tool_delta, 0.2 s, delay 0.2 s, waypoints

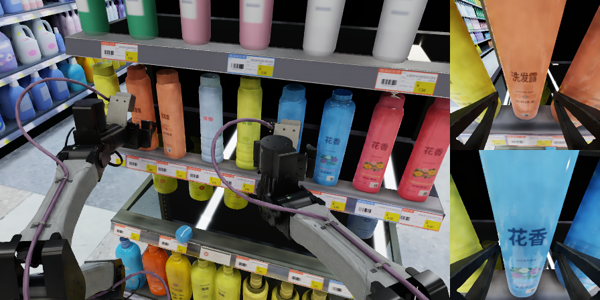R 150 404 638, 34 4 94, 94 -4 -34, 84. L -229 402 742, 30 19 94, 95 -2 -30, 84. Camera 765, 0 55 84, 100 0 0

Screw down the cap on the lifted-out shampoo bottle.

R514496506502504504501 L498506440497502501501
